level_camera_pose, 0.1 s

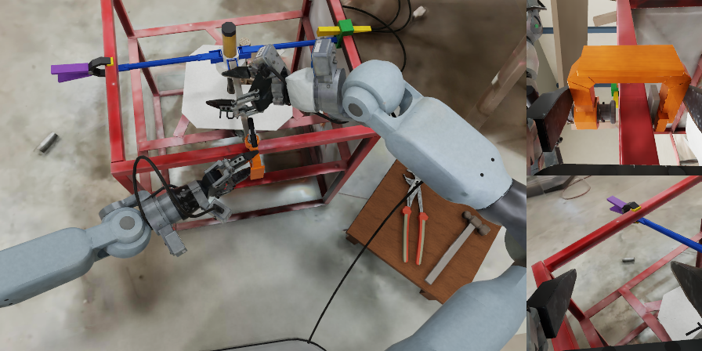R -62 610 393, -90 37 23, 32 19 93, 81. L 16 706 281, 84 0 54, 0 100 0, 82. Camera 1297, 4 94 33, 100 -5 0
R485652348410537523532519593081 L504676320584500554500600500082

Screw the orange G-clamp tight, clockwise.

R490649343407535513519514597081 L504676320585500553500600500041
